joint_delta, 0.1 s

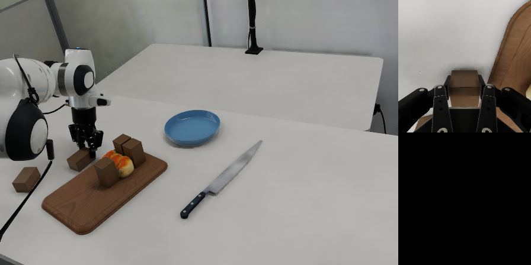R joints 11 42 19 -75 -7 101 30, 597 296 23, -28 0 -96, -2 -100 1, 46. Camera -18 -619 738, 67 49 -56, 51 -85 -12

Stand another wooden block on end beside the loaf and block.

R501490501509501481505460
